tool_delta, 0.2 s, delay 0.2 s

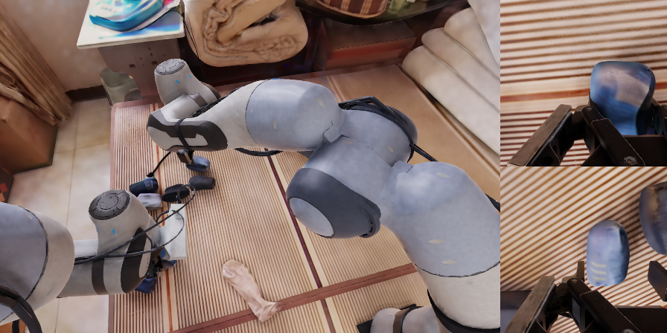R -181 715 537, 0 100 2, -30 2 -95, 67. L -249 773 210, 1 100 -1, 18 -1 -98, 48. Camera 794, 0 83 56, 100 0 0

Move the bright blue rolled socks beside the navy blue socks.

R495504498497501501501 L500487503501500499460
